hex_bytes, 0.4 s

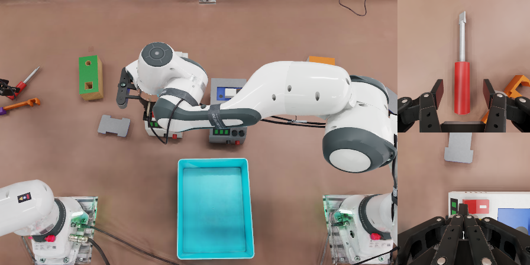R -183 884 378, -23 97 1, 7 0 100, 0. L -770 1004 540, 23 91 35, 84 0 -54, 58. Camera 1054, -1 95 32, 100 1 0

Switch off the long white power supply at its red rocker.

7F58068257F9804803FFF800800800800800800562
